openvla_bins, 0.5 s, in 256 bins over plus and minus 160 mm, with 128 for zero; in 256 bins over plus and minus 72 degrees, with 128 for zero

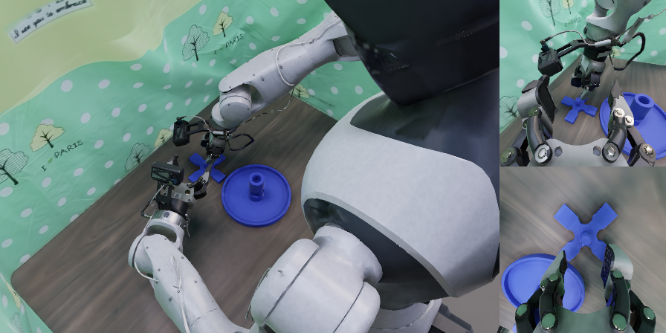R -117 -35 1152, -34 54 77, -5 -83 56, 50. L -139 -7 991, 26 -83 49, 97 21 -15, 75. Camera 1015, 0 -56 -83

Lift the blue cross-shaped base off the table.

120 142 149 128 128 128 106 128 128 128 128 128 128 159
